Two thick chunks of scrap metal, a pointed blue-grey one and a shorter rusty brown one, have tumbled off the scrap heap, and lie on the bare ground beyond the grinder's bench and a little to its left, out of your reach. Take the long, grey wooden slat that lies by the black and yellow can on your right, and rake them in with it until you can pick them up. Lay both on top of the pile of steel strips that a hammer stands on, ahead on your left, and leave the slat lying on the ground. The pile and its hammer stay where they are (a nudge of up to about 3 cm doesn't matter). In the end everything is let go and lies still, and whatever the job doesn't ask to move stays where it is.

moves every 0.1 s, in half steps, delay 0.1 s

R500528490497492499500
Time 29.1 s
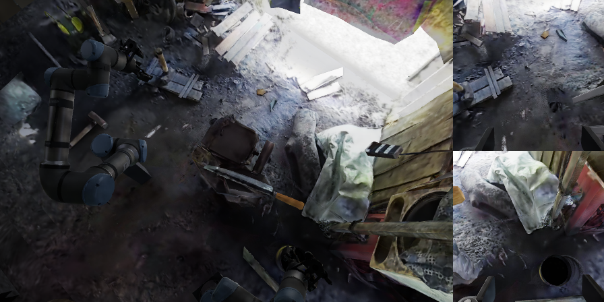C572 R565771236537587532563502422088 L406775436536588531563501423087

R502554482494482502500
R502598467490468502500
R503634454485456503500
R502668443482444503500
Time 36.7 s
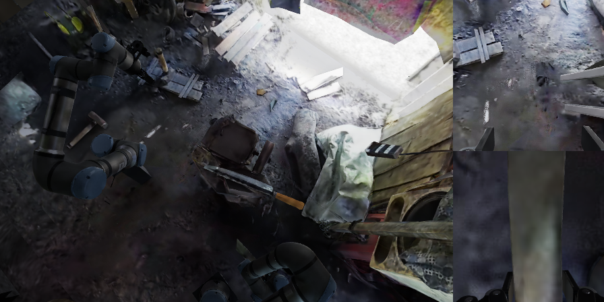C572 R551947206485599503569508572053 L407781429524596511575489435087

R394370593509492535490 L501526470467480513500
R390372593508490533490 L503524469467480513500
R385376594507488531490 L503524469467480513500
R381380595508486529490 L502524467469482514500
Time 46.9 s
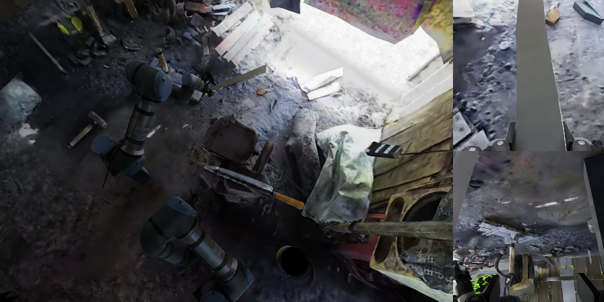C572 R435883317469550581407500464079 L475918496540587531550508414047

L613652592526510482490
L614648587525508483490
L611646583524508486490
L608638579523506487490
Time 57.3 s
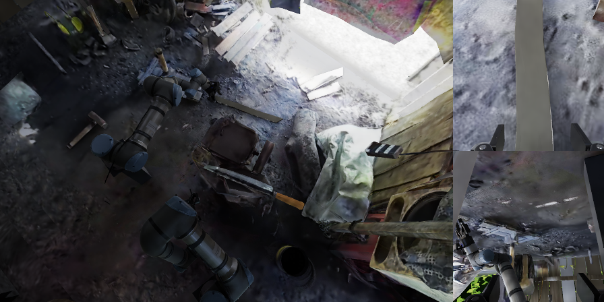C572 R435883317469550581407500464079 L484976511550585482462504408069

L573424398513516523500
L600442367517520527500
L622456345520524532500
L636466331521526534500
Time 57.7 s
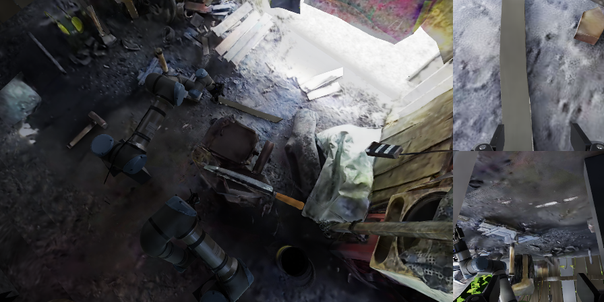C572 R435883317469550581407500464079 L493968498540590484455504411069

L643472323521526537500
L645474319522526538500
L647476315522526538500
L647474315522526538500
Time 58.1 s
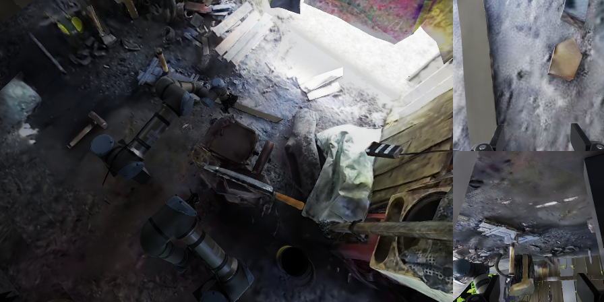C572 R435883317469550581407500464079 L510966476524596488445504417069

L643474320522526536500
L639476326521526534500
L620482346517522532500
L604486365515520529500
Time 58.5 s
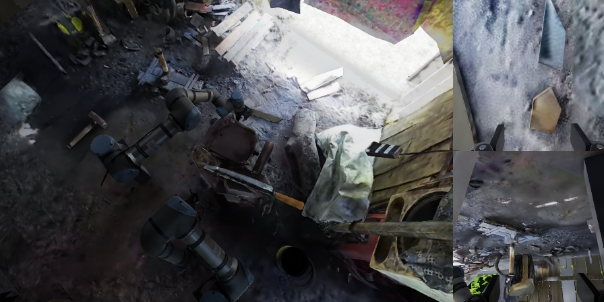C572 R435883317469550581407500464079 L528963455509599495436502424069

L572490404511514519500
L544494438507508514500
L522496465505504507500
L510498483
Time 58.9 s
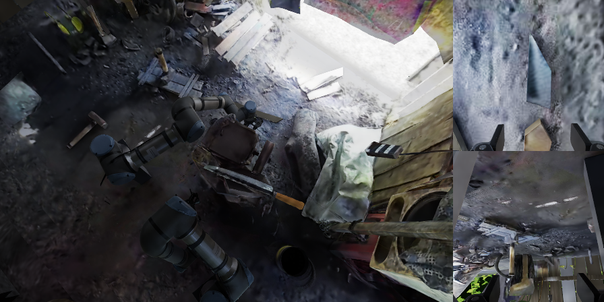C572 R435883317469550581407500464079 L536962444501600499431500427069

L504498492
hold
hold
hold
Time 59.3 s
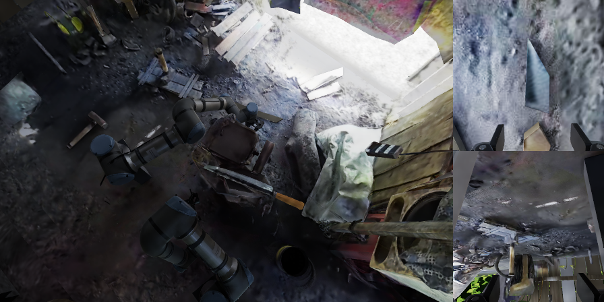C572 R435883317469550581407500464079 L537961443501600500431500427069

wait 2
L502520496500502500500
L508540490
L514570481498504501500
L519594475499506503500
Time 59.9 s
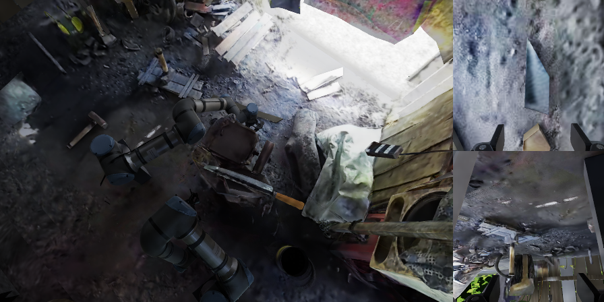C572 R435883317469550581407500464079 L537964443500600500431500428069

L519606472499506503500
L518612473501506502500
L514604478
L509594484
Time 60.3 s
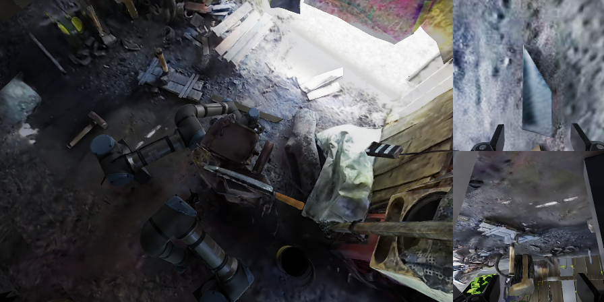C572 R435883317469550581407500464079 L540977440499600500429499429069

L506576491
L501560494
L501540497
L501526497
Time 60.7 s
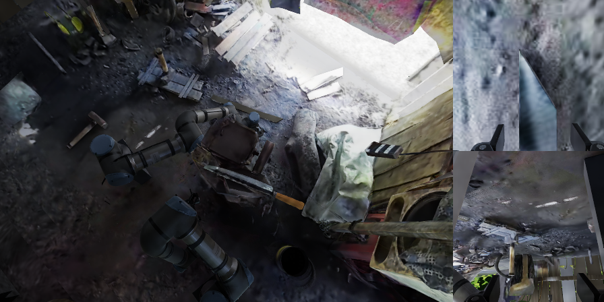C572 R435883317469550581407500464079 L540986438499600500429500430069

L500514500500500500460
L500508500500500500460
L500504500499500498460
hold
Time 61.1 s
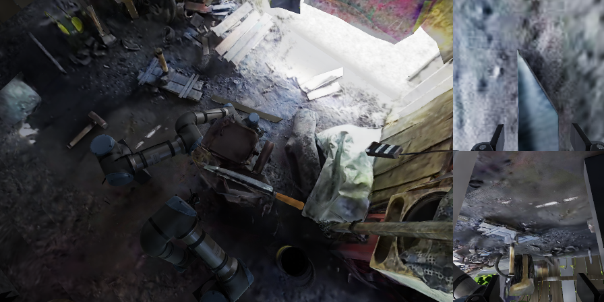C572 R435883317469550581407500464079 L540988438499600500429500430057

L500500500499500498460
L503498501500500500460
L501494502500500500460
L501494502500500500460
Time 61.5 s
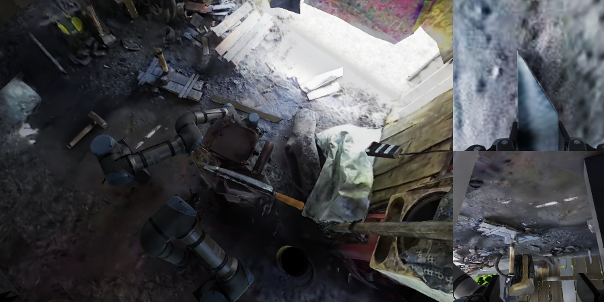C572 R435883317469550581407500464079 L540988438499600500429499430041

L501494502500500500460
L503496501
L503496501
L503496501
L503496501
L501496502
L501496502
L501496502
L501496502
L501480502
L501464502
L492436510500496500490
